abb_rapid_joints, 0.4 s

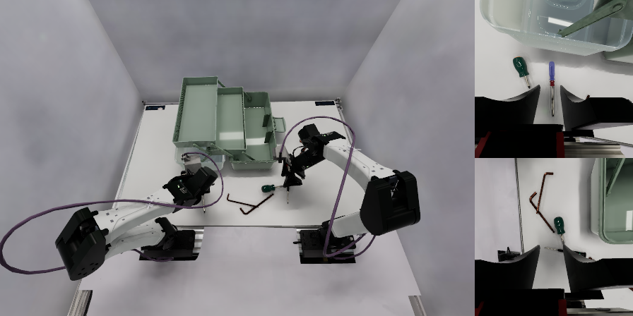R joints 15 85 58 -59 -45 -67, 209 -147 123, -14 69 -71, 98 -1 -21, 50. L joints -48 61 28 -27 -38 -46, 211 201 80, 71 13 -69, 17 -99 -1, 44. Camera -119 23 854, 51 2 -86, 0 -100 -2
T_ROB_R: MoveAbsJ [15.4,85.0,58.2,-59.4,-44.6,-67.3], vmax, fine, tool0;
T_ROB_R: g_MoveTo 49.5;
T_ROB_L: MoveAbsJ [-47.7,60.6,27.8,-27.1,-37.6,-46.1], vmax, fine, tool0;
T_ROB_L: g_MoveTo 43.6;

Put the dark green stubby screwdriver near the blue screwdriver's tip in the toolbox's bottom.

T_ROB_R: MoveAbsJ [19.0,92.7,59.9,-56.2,-46.4,-72.2], vmax, fine, tool0;
T_ROB_R: g_MoveTo 50.1;
T_ROB_L: MoveAbsJ [-47.9,60.6,28.1,-27.1,-38.5,-46.4], vmax, fine, tool0;
T_ROB_L: g_MoveTo 44.1;
